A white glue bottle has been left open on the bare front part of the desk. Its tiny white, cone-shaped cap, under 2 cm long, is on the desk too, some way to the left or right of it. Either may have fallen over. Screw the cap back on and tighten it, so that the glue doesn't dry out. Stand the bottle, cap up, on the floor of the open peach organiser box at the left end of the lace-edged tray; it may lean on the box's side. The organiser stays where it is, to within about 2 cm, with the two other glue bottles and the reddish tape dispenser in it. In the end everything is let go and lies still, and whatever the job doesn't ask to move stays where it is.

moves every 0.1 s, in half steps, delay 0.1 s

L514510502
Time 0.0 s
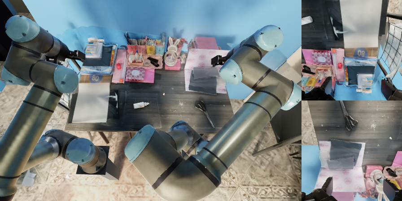C559 R591649389500588547400499503088 L412646392504587548400502503087

L530520505496500500500
L565544512492500501493
L587560516488500501493
L609576519488500503489
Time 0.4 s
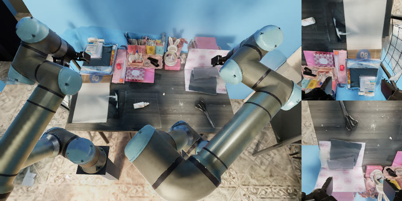C559 R591649389500588547400499503088 L419651393504589546400502503084

L611578519486500500495
L615580519486500500490
L614580521486500500494
L615580519486500502489
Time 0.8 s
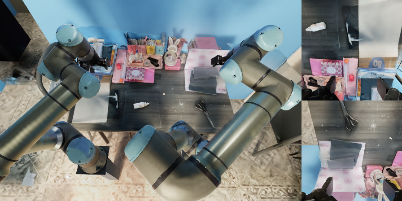C559 R591649389500588547400499503088 L439665396503593538400502503073

L615580519486500502495
L613580519486500500490
L615580519486500500495
L615580519486500500490
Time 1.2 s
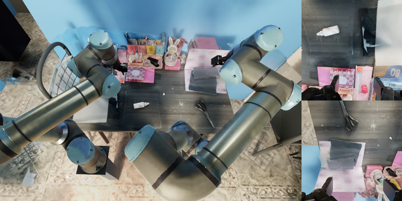C559 R591649389500588547400499503088 L460680400502596529400502503062

L617578520486500502495
L615578519486500500490
L615578519486500500494
L615578519486500500490
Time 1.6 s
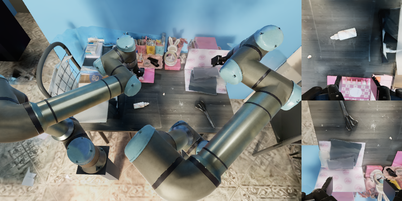C559 R591649389500588547400499503088 L480694404501598520400501502052

L617578520488500501494
L617578520488500501490
L617578520486500500494
L615578519486500502490
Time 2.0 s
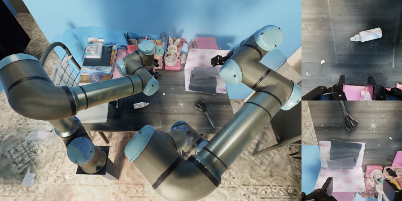C559 R591649389500588547400499503088 L501709407501599512400501502042

L615578519486500502494
L611580517488500501490
L607578516488500501495
L577578511490500501494
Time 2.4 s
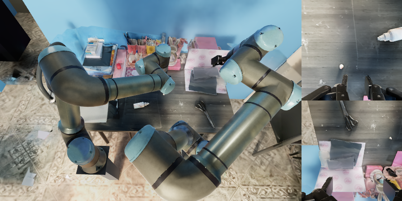C559 R591649389500588547400499503088 L521723411500600504400500502031

L551578508494500501500
L520578502
L510574501
L500556498
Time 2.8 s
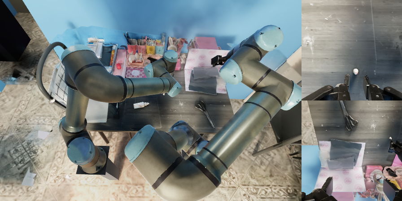C559 R591649389500588547400499503088 L530737412500600500400500502028

L502540498
L500518498
L500510498
hold
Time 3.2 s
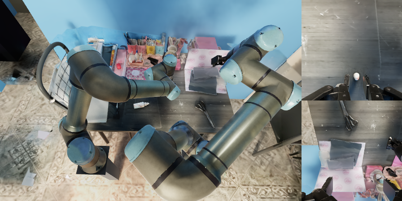C559 R591649389500588547400499503088 L530743412500600500400500502028

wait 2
L502504500
L500506500
L500506500
L500504498
L500506498
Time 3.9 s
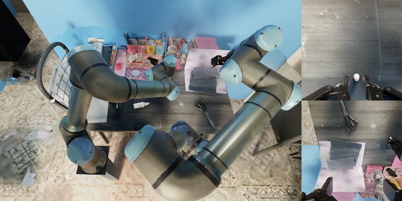C559 R591649389500588547400499503088 L530744412500600500400500502028

L500506498
L500506500
L500506500
L500506500
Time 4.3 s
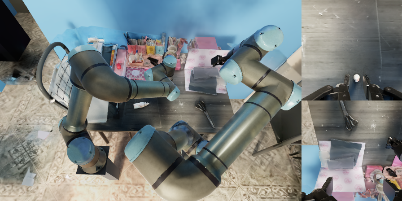C559 R591649389500588547400499503088 L530745412500600500400500502028

L498506498
L498506498
L498506498
L500506500
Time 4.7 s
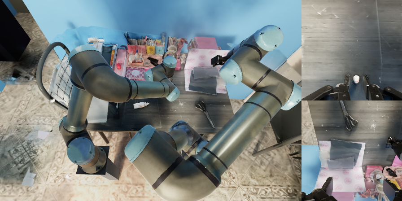C559 R591649389500588547400499503088 L530746412500600500400500502028

L500506500
L500506500
L500506498
L500508498
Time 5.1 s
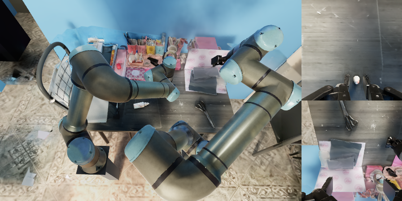C559 R591649389500588547400499503088 L530747412500600500400500502028

L500508498
L498506500
L498506500
L500506500
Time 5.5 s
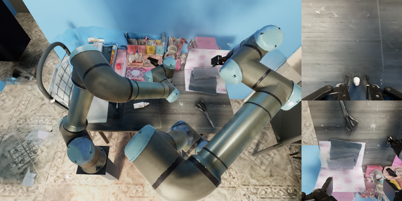C559 R591649389500588547400499503088 L530748412500600500400500502028

L500506502
L500504502
L500504502
L500504502
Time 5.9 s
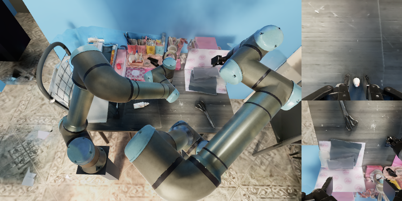C559 R591649389500588547400499503088 L530749412499600500400499502028

L500504502
L498504504
L498504504
L498504504
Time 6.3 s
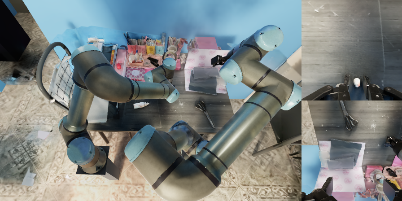C559 R591649389500588547400499503088 L530749412500600500400500502028

L500504502
L500506502
L500500500
hold
L498498500
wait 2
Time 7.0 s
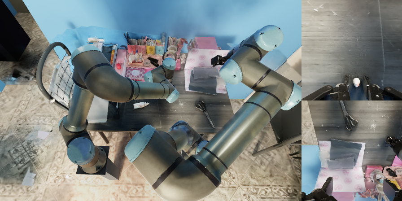C559 R591649389500588547400499503088 L530749412500600500400500502028

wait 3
L500496502
L500494502
L500492502
L500494500500500498485
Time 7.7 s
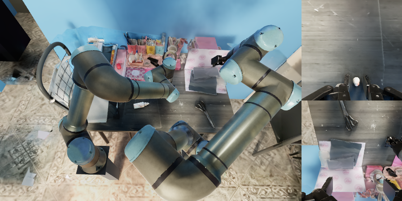C559 R591649389500588547400499503088 L530749412499600500400499502028

L500496500500500498485
L500500500500500500473
L500500500500500500486
L500500500500500500487
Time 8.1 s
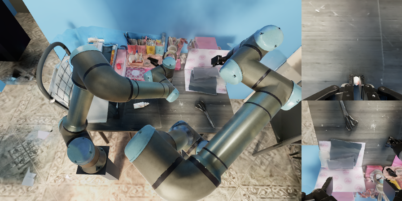C559 R591649389500588547400499503088 L530748412500600500400500502012

L500502500500500500488
R484512500498492498500 L498494500500500500488
R468524500494484497500 L500488500
R434554500489464493500 L490466497500506500490
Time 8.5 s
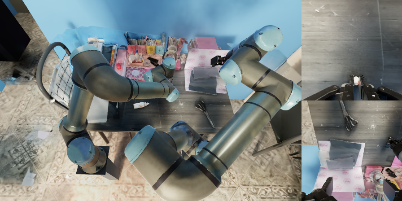C559 R590650389500589546400499501088 L530748412500600500400500502012

R409572500485450490500 L479450493500512500490
R389590499485438490500 L445432486500528500490
R385590499485438492500 L418432478500542500490
R383594498487436492500 L395428472500554500490
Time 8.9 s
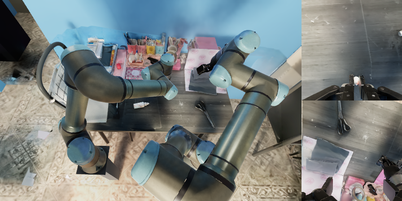C559 R573663389491592537405503470088 L524739411500600500401500513012

R383592498489436495500 L389428471500558500490
R385592499490434497494 L385426468500560500490
R385590501490436499494 L385428468500560500490
R383592500494434499493 L385428468500560500490
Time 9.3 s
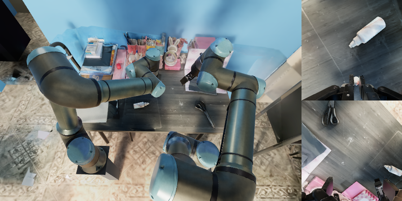C559 R552680389482595525425503434085 L503726405500600500412500548012

R383592498494436501500 L385428470500560500490
R383592498495434505500 L385428468500560500490
R383592498495436507500 L387430469500560498490
R383592498499434510500 L387432469500558500490
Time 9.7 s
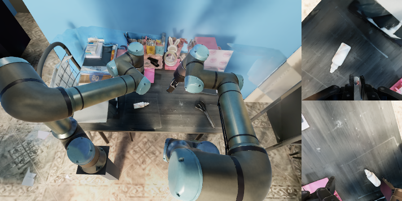C559 R531696389472595512458499409081 L482712399500600500437500578012

R383592498501436510500 L389436469500554500490
R383590498501434512500 L399456472500540500490
R383592498502436514500 L410476475500528500490
R400588498503446512495 L426500479500514500490
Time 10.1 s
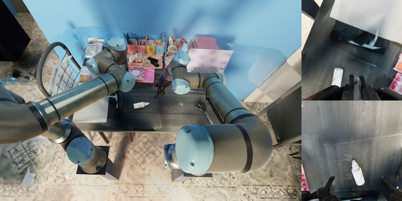C559 R509713389464593498499498400081 L463702394500600500463500593012

R416586498503458512495 L434510482500506500490
R448580496501476506495 L453516488
R466576496500488504500 L467510492
R486558496 L486506496
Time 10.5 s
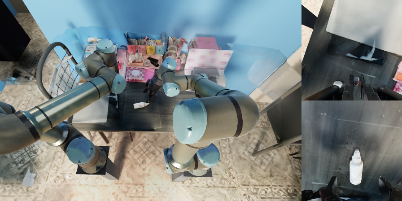C559 R496728388459591491523500403076 L452704391500600500467500595012

R490542497 L494502497
R496518498 L500500500
R498508498
hold
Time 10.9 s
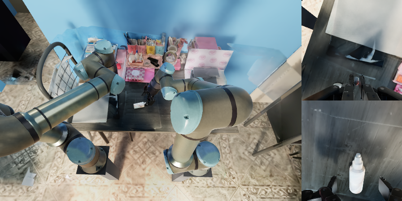C559 R494735388459591490523500403076 L451704391500600500467500595012

hold
R494512497
R489522495500502500500
R477542491500504500491
R471554491500504500490
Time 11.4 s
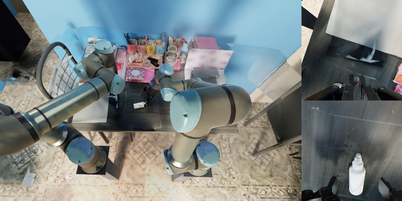C559 R493737387459591490523500403075 L451704391500600500467500595012

R471556491500502500477
R477548493500502500485
R486530496500500500460
R492518497500500500466
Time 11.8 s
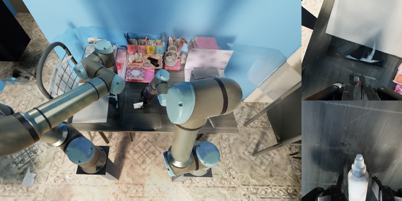C559 R488746386459591491521500402052 L451704391500600500467500595012

R498506500500500500460
R498502500500500500465
R500502498500500500465
R500502498500500500466
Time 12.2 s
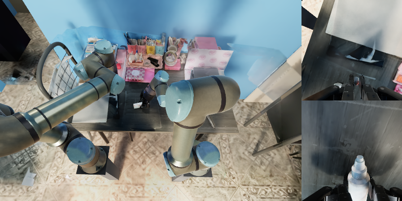C559 R487747386459591491521500402035 L451704391500600500467500595012

R500496498
R500492498
R500474500496508498490
R500460502493514495490
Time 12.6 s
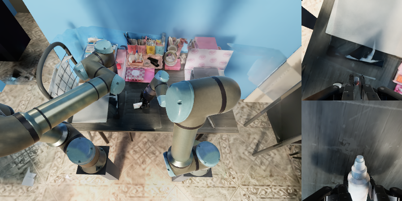C559 R487747386459591491521500402035 L451704391500600500467500595012

R500458504483538490490
R500468504478556485490
R500478504472576481490
R500478504472580479490
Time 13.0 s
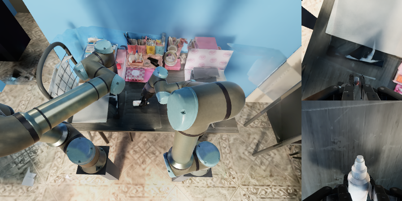C559 R487740386463592491494488401035 L451704391500600500467500595012

R500482504470584478490
R500480504472584479490
R500482504474584479490
R500480504478586479490
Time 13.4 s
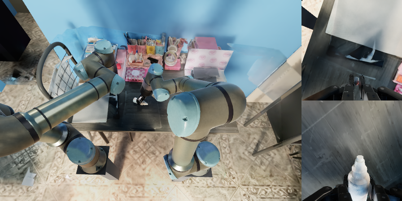C559 R487737386471595491443476421035 L451704391500600500467500595012

R499482506480586480490
R502480504480588480490
R502482504482586480490
R500482504484588478490
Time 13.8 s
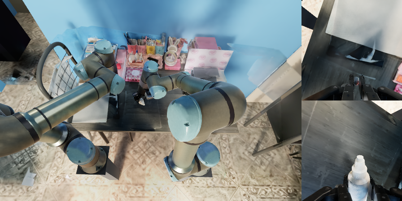C559 R488734387479598492408478467035 L451704391500600500467500595012

R500482504488586479490
R500482504488588479490
R500482504490588483490
R497482506490588485490
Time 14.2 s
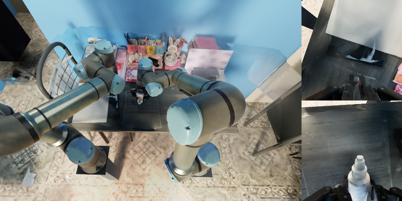C559 R488731387488599493403490523035 L451704391500600500467500595012

R498490504483576504490
R496496504477566522490
R496506504468554547490 L502500500
R494508503465550558490
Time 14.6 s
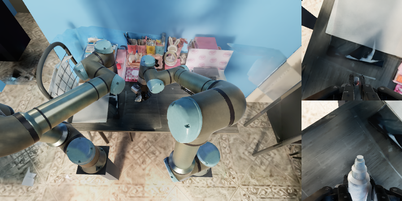C559 R487729388479597487425492565035 L451704391500600500467500595012

R493510505458544568490 L526510499
R493510505456540567490 L549518498
R493512505450536565490 L589534496
R496512504448534562490 L611542497
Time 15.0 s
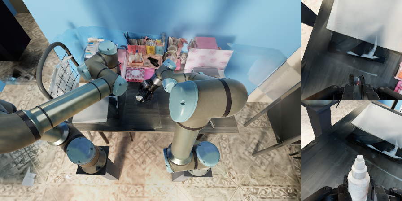C559 R486731389438574475451487586035 L457706391500600500467500595012

R496516504456524549490 L627548497
R498522504465518540490 L623546496
R498526502482508520490 L601538496
R500526504491504509490 L581530497
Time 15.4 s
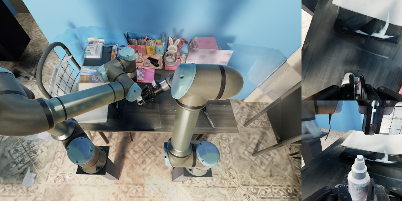C559 R485734389415545471467499594035 L478714390500600500467500595012

R500518502 L548518500
R500512500 L530512499
R500504500 L512506499
L506504499
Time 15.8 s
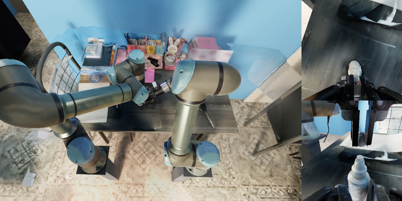C559 R485737389414542471468500595035 L487717390500600500467500595012

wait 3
L500506498
L502512500
L502516500
L500518500
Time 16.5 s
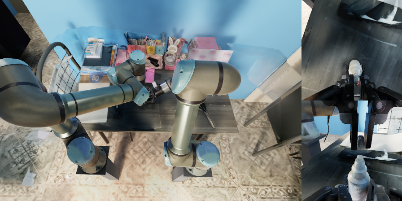C559 R485737389414542471468500595035 L488718390500600500467500595012

L498512498
L498506498
hold
hold
